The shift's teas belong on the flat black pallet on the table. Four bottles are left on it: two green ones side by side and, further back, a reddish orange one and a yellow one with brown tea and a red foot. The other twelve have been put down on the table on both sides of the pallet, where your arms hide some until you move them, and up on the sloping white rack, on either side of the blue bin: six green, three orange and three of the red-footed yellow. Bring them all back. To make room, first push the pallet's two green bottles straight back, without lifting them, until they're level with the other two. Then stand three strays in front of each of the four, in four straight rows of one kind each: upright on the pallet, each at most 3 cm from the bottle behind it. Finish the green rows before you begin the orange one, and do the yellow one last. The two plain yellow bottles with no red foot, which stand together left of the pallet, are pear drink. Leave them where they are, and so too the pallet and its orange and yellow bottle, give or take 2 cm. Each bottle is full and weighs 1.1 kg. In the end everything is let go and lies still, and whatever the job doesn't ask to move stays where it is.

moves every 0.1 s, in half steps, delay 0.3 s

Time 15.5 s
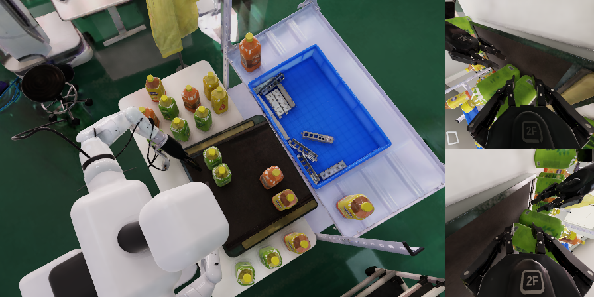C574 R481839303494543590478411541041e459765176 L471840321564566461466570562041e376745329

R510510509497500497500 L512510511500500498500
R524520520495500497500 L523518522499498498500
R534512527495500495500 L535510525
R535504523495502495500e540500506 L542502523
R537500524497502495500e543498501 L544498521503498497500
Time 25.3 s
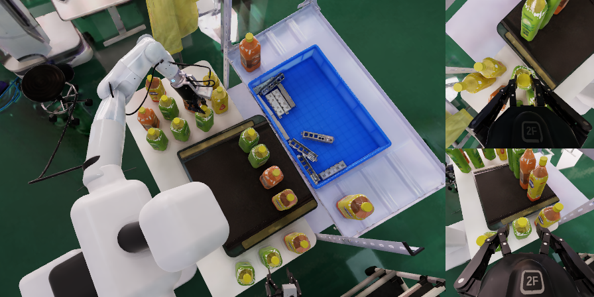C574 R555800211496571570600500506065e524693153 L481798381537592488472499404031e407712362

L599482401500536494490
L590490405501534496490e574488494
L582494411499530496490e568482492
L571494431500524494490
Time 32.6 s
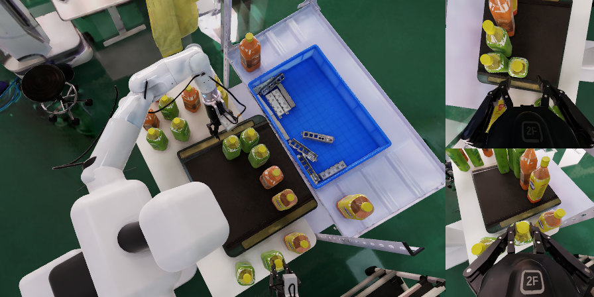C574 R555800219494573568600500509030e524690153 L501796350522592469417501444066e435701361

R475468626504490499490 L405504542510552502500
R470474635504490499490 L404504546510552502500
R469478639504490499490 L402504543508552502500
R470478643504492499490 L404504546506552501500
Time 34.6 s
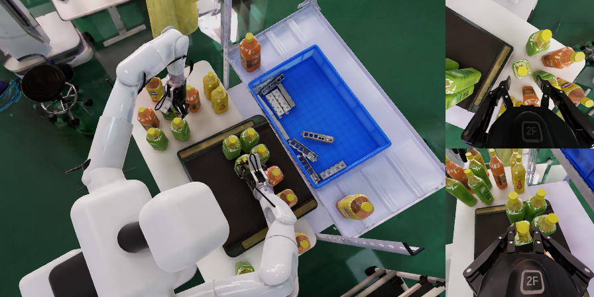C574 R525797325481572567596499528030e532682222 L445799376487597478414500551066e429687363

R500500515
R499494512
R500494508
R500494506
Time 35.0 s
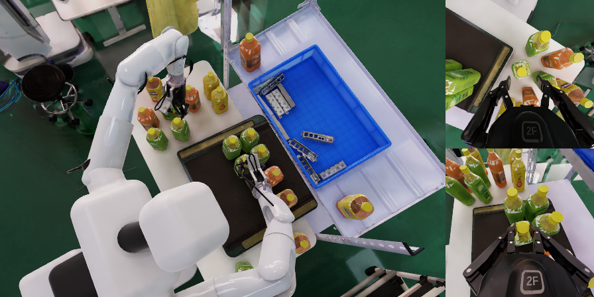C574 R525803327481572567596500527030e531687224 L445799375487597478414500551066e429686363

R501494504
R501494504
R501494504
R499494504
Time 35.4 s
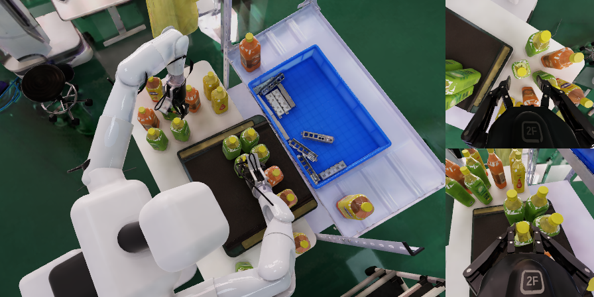C574 R525803327481571567596499527030e531688224 L445799375487597478414500551066e429686363

R499494504
R499494504502498500536 L500502498500494500500
R499494504502498500536 L499504498500486500500
R502498500500500500531 L497510497500478500500
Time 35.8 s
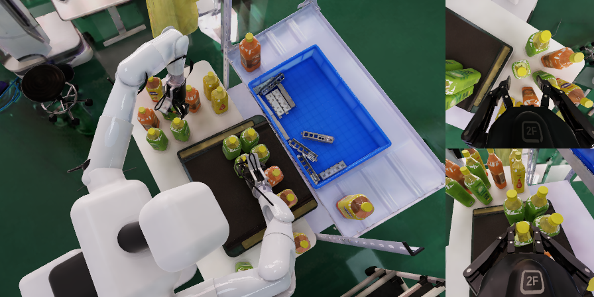C574 R525802327481571567596500527030e532688224 L445799375487597478414500551066e429686363

R501508494498500500512 L495516495500472500500
R501506496 L494528492500474500493
R499504498 L494538490500476500493
R499504498 L493550488500486500490
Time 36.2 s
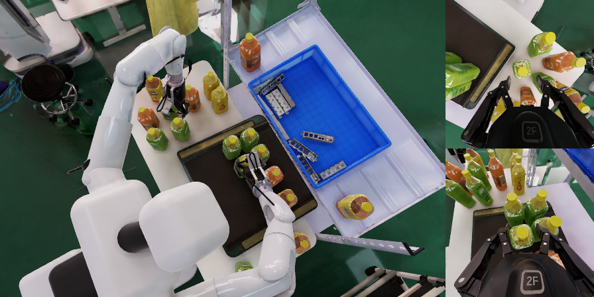C574 R525801329481570568596499528063e532688223 L445800375489597478410500543066e428686363

R499504498 L491556487498496500494
L491548487498498501493e504516501
L492538490500498502495e506510500
L495520497500500500460
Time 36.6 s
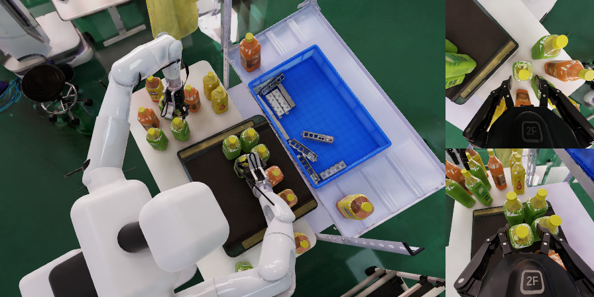C574 R525801328481571568596499528065e532688223 L445808374493597477404500528057e423689364

L499506496500500500460
L496502499500500502460
L498500500500500500470
L498500500500500500470
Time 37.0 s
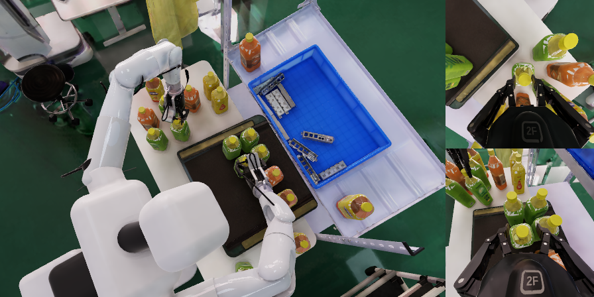C574 R525802328481571568596499528065e532688224 L445814372493597476404500528036e424691364

L498500500500500500470
hold
hold
hold
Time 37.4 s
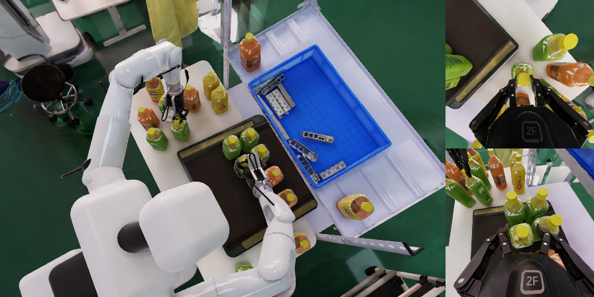C574 R525802328481571568596500528065e532688224 L444814372493597476404500528032e424691364

hold
R503480488 L498484500
R506460477 L498466500
R514458454 L512442495500494500490
R515470434502498500500 L527430490499488498490
R516486403506496501500 L546430481499484498490
R517494383508496502500 L556434475500480498490
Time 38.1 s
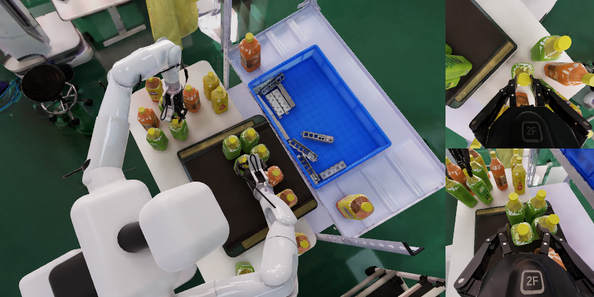C574 R525797324480571568596500528065e533684219 L443810373492597477404499527032e423689364

R514504371505498503500 L571446456499480498490
R510506371505498503500 L580458446499476496490
R508508370505500503500 L592472430499474496490
R505510367505502503500 L600480422501472496490e526464488
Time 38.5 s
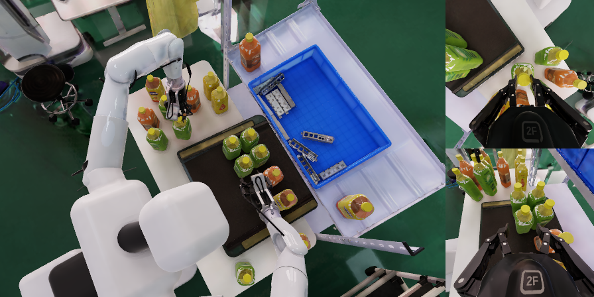C574 R528794307478568570595499531065e536682203 L449800369495597476401498515032e422682363

R500508368 L604488415500472498490e536468486
R498508368501504502500 L604492415499474498490
R498506370501506502500 L597500419499476496490
R498504370501508502500 L588504421501476496490
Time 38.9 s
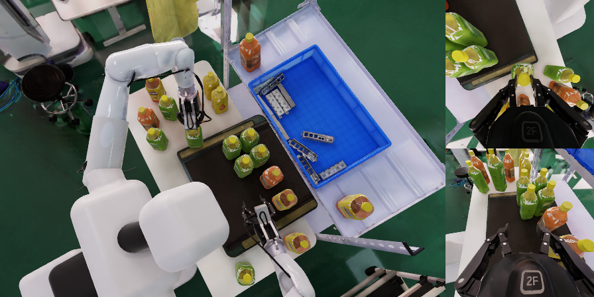C574 R529796277477565572595499532065e534686177 L468794355501597475401498489032e426676362

R495504371502510500500e460498422 L569508433500482498490
R495504371500510500500e456498429 L557510446499486498490
R497502373500510502500 L537518466499490498490
R495502373500508500500 L518524476
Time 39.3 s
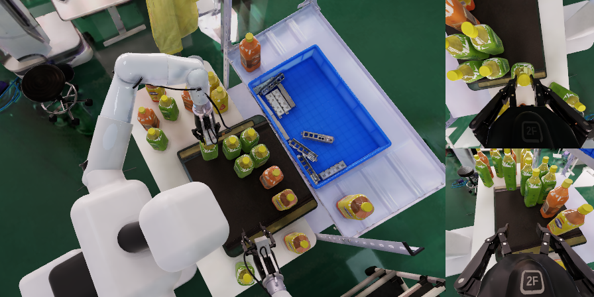C574 R529798253478564574596500529065e528687160 L484795341506597476405499470032e433673359

R490506369500510500500 L507524487
R490506369500510500500 L505520495
R491506380500510502500 L507516498
R495502396500508500500 L507512498
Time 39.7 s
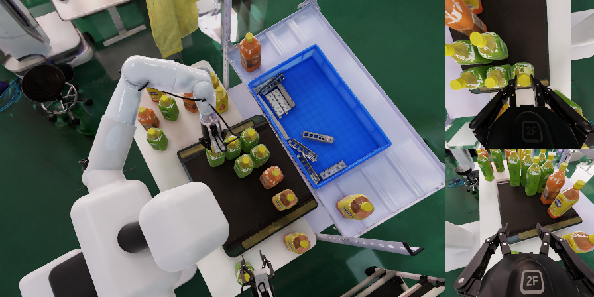C574 R528799223483564575597499522065e518688146 L491800334509597477407499464032e439673358

R496500425500506500500 L507506498
R497500448 L507500498
R500496477 L507496498
R501498496 L509496498
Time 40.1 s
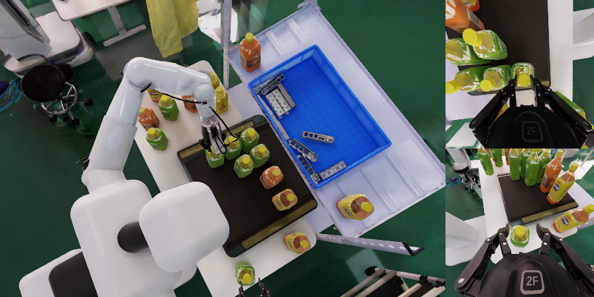C574 R526800200487565575599500517065e513694140 L491804333508597477407499464032e440675358

R503498505 L509496498
L507496498
L505496497
L505496497
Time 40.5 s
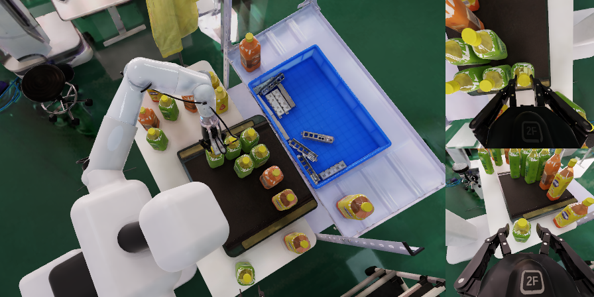C574 R525800194488565575599500516065e512698139 L491804334508597477407499464032e440676358

L502498499
hold
hold
hold
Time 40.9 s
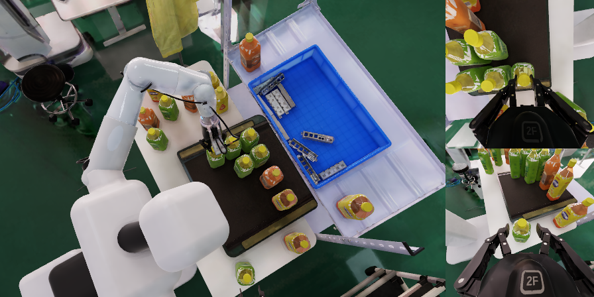C574 R525800195488565575599500516065e512697139 L492804333509597476407500464032e440676358

R498514510492502498500 L500502500500500500536
R497528520484502498500 L500504500500500500536
R495544528488500497493 L498504501502500500530
R498554532493498496493 L493506502501500502512
R493548527496500501486 L491506504
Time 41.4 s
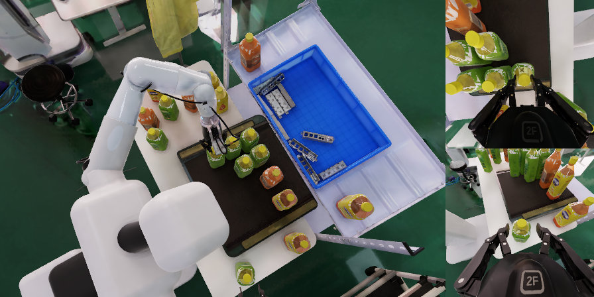C574 R525802196489567573599500515065e511694138 L493803333510597476407500464045e440675358

R497536522500500500490 L491506504
R498520510500500500460 L491506502
R498506501500502502460 L493504502
R500500500500502500460 L496502501
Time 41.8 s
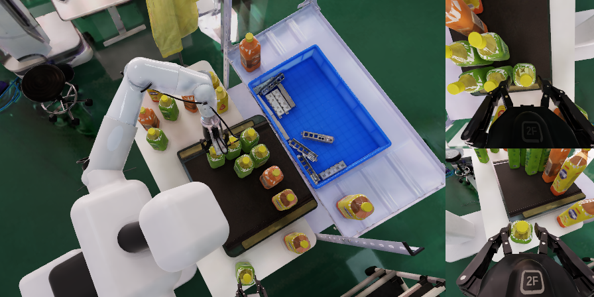C574 R525811202489571570599499516054e512692139 L493803333510597476407500463066e440675358

R500500500500500500471
R500500500500500500471
R500500500500500500471
hold
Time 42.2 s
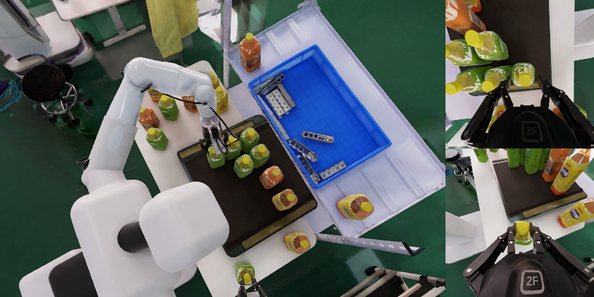C574 R524813203490571570599499515030e513694140 L492804333509597477407500463066e440675358

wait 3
R500482500 L499480504
R500466500 L498460508
R509440506502496500490 L493456521497492497500
R518420517504494499490 L485462535493484494500
R522424528505490497490 L460476554487470493500
R515436537504488499490 L442486566484460492500
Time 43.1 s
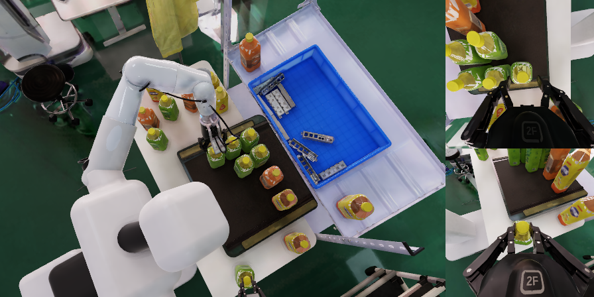C574 R524810201489573568599501515030e511690138 L491799334508597476407499463066e437674358

R506448559504486501490 L427496578482452489500
R501456577504486499490 L422500579483446485500
R497466600504484499490 L418504580485444484500
R496476614502482500490 L418506580485446484500
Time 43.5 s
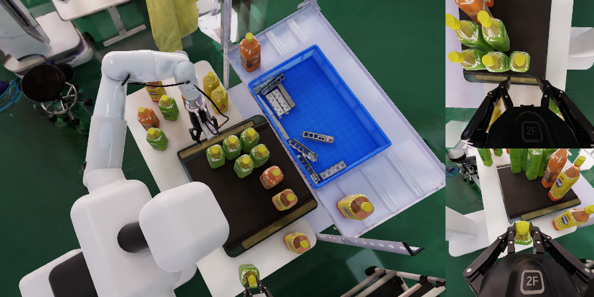C574 R528798205485572567598500521030e512683139 L482795345518594471416499445066e419676362

R491480632504482501490 L422506579486446482500
R486484637504482499490 L420506579488444481500e372580451
R483488634504482501490 L418506578491444479500e385580442
R483490634504482501490 L411512576490444481500
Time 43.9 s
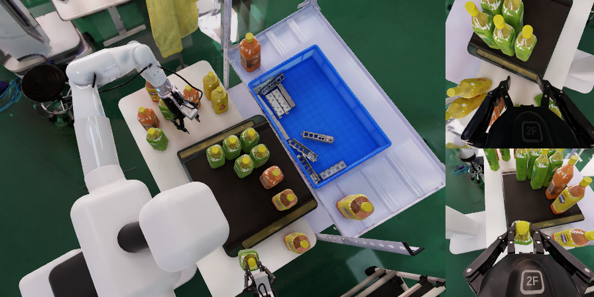C574 R527794223478572565595500532030e520678150 L466796361538588472441500419066e390687360

R480492637504484501490 L409516576492446482500
R474492636504484501490e538496613 L416510580495446478500
R468490634503486503490e527496612 L416508578497446479500
R467490632501490502490 L416508578499446479500
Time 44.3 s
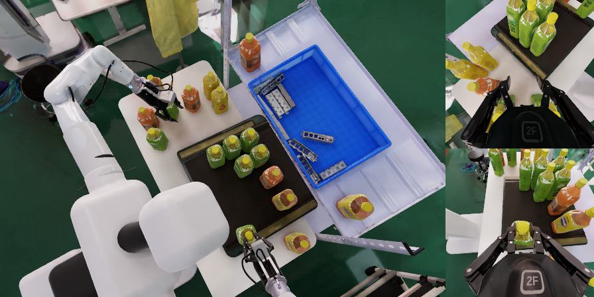C574 R525794249470572562590500544030e530676168 L449798377557580485475500403066e369701350

R465490631502494500490 L424508572501450480500
R460488632504494501490 L430508567502454482500
R453488630 L448504549503466488500
R451490628 L462502536502476492500
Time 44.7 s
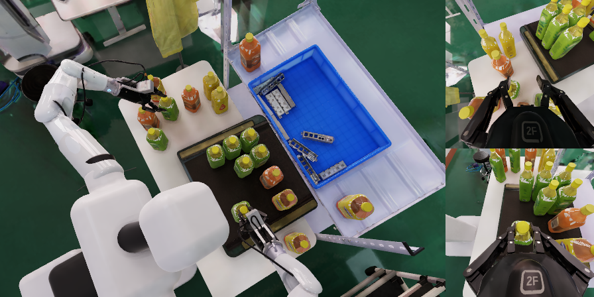C574 R519795274465572560586500551030e535676189 L433799393570571508511500401066e359710338

R456492619 L481500518501488494500
R456492611 L491500510
R464498592 L501498504
R470502577
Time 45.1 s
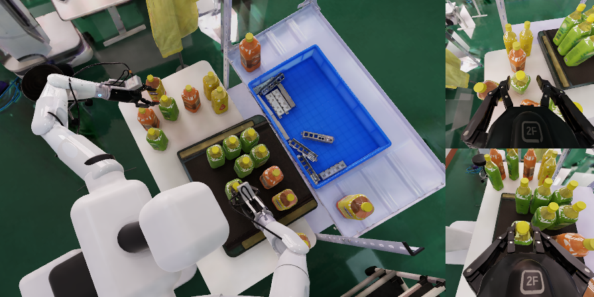C574 R512795295464572559585500552030e535677206 L424800401572566523531499405066e354716331

R481510549e497526522
R488516532e502530507
R496516517
R499514512
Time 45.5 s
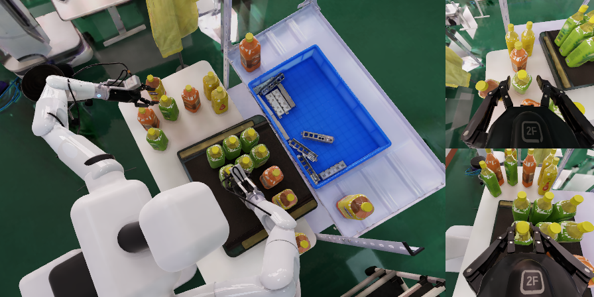C574 R505796313463572559585500553030e532680220 L423800402572565524533499405066e354717330

R497506512
R497504512
R497496512
R498494510
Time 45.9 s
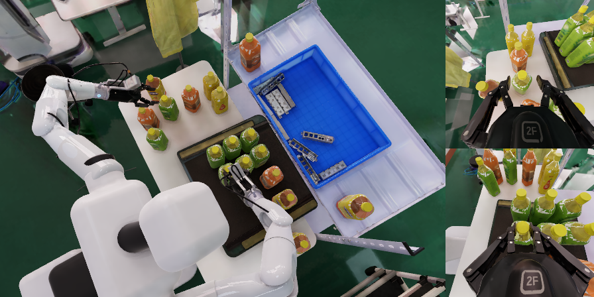C574 R504802315463572559585500553030e532686221 L423800402572565524533500405066e354717330

R498494508
R498494508
R498494508
R499494506
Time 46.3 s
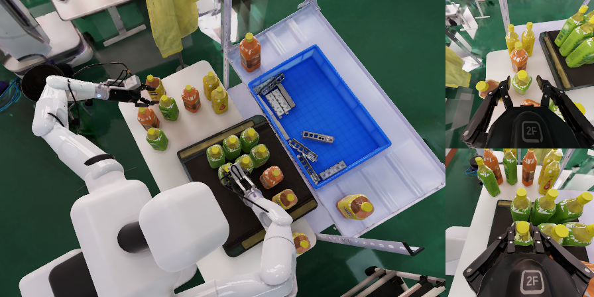C574 R504803316463571560585500553030e532687221 L423800402572565525533500405066e354717330

R499496506
R499496506
R499496504
R500496502
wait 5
R502500500500502500536 L509514504498500508500
R502504500500502500536 L521530507494500515500
R501508496499500498531 L533544508497504514492
R503516488497500497512 L536554511500504508492
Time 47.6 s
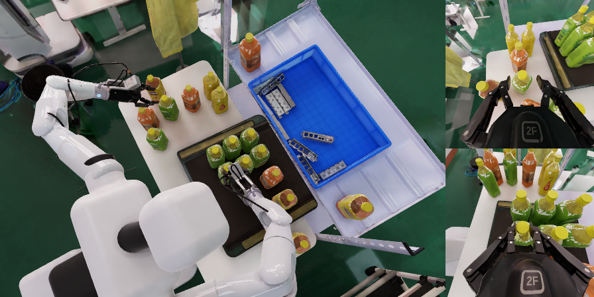C574 R504802317463571560585500553032e532687221 L423801403571566525533499406066e355717331

R501514488 L534544513500500502486
R501514488 L530530512500500500490
R501514488 L516514508500500500460
R501512490 L507502504502500500460
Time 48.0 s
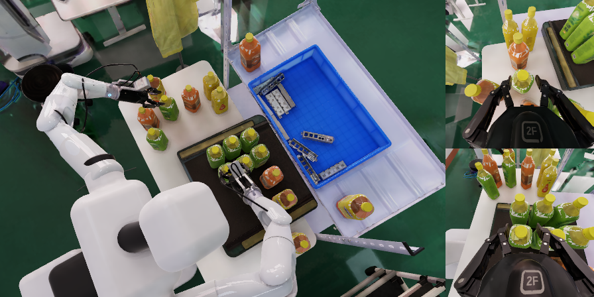C574 R504801318463570561586500552065e532687221 L428810404566572522533499405058e357717334

R501508494 L501498502502500500460
R499506496 L500500500500500500470
L500498500500500500470
L500498500500502500470
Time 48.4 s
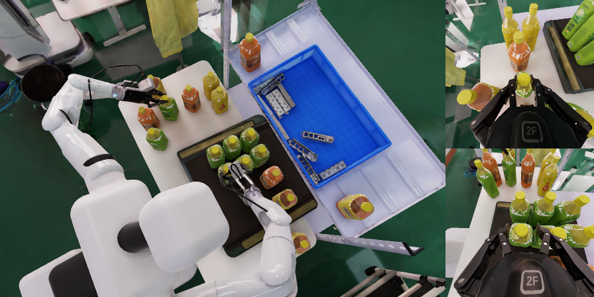C574 R504802317464571561585500552065e532687221 L431813405566572523533500406032e359720335

hold
hold
hold
hold
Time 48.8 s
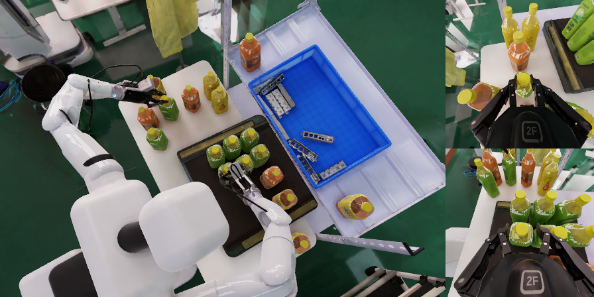C574 R504802317464571560585500552065e532687221 L431813405566572523533500405032e359720335

R506480491 L502482500
R513462481 L502464500
R535458468499504498500 L510452492500506498490
R547468452497508497500 L520448486503510497490
R569480431495512497500 L533452459501520496490
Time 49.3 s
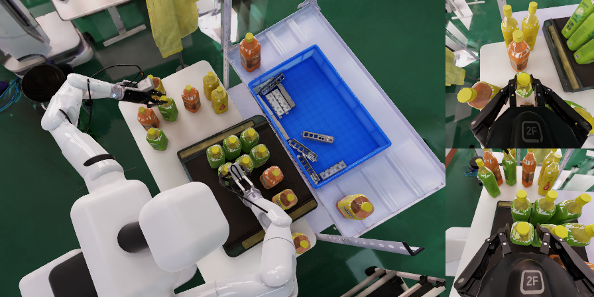C574 R504802316463571560585500552065e533686220 L430813404565572522533499405032e359719335

R587488419495516497500 L542456438500530498490
R596496413493520496500 L553458414500542498490
R592498412491522496500 L561456404501548496490
R591500409490522498500 L568458395499550496490
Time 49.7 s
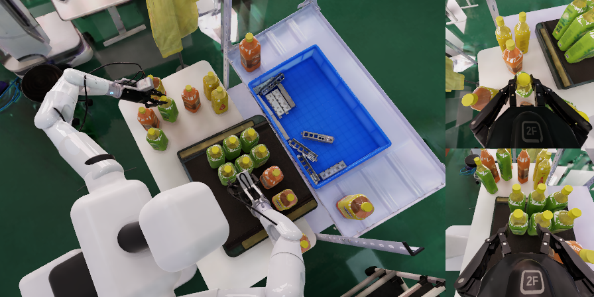C574 R515795304469573560588499547065e534677210 L433805398567573515523500403032e357713336

R593502408490524498500 L571460392499552496490
R596502407489526495500 L569466390499552496490
R591502408489526495500 L571466390499552496490
R589502409490524498500 L571470390501552494490
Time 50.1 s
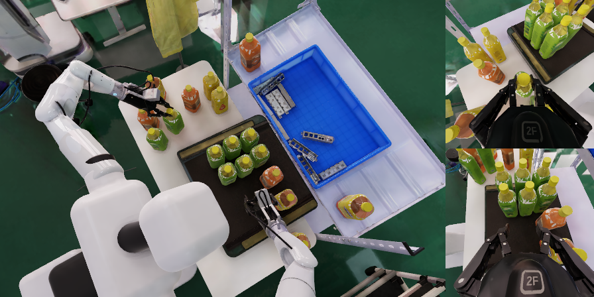C574 R532795287478577559594500535065e535673199 L441800380568573495494499400032e359710340

R591502408490526498500 L572472388501554494490
R594502406488526497500 L572478388499552496490e579424563
R590502405488526499500 L571478392501552496490e612392572
R591500408488526499500 L562488402500546500490
